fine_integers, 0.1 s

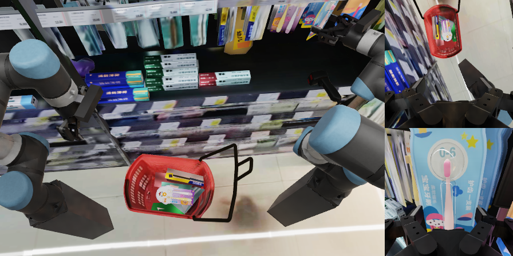R 471 -503 318, 78 59 -21, 60 -80 0, 81. L 124 280 324, 0 -1 -100, -94 34 0, 85. Camera -253 -8 1024, 44 -2 -90, -7 -100 -1
47128,-50307,31807,-20555,-6890,-16660,8120,12387,28040,32378,18017,-25648,41,8495

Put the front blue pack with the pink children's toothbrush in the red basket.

46835,-50466,31907,-20912,-6572,-16590,4126,12386,28039,32376,18017,-25648,41,8494
